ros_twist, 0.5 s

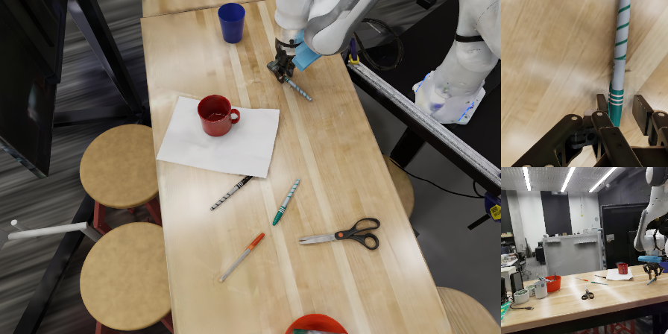R 289 -350 17, 0 0 -100, 100 0 0, 32. Camera 863 129 896, -30 -33 -89, -74 67 0

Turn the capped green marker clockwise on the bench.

twist: {linear: {x: 0.000, y: 0.001, z: -0.001}, angular: {x: 0.00, y: 0.00, z: 0.00}}
gripper: {position: 0.032}
